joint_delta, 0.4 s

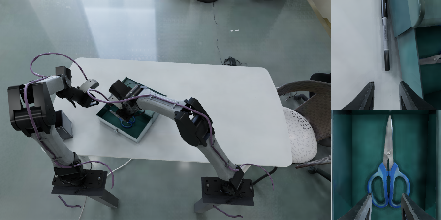R joints 58 135 114 -46 -2 -5, 290 158 82, 18 34 -92, 89 -46 0, 31. L joints 15 105 63 -39 31 45, 359 318 73, 27 -46 -85, -58 -78 24, 26. Camera -171 -38 918, 51 1 -86, 5 -100 2

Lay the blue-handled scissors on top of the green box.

R500525434597501500499 L457561458621489445499
